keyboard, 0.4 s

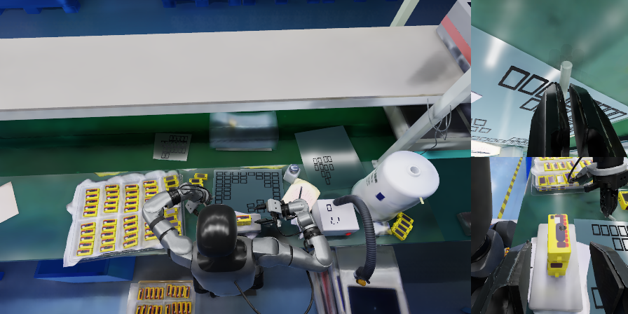R 81 1014 301, -93 37 -6, -6 2 100, 46. L -121 1149 421, 29 93 22, -60 -1 80, 7. Camera 1176, 0 87 49, 100 0 0

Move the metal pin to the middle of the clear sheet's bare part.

L> d35 r2 w13 q5 x6
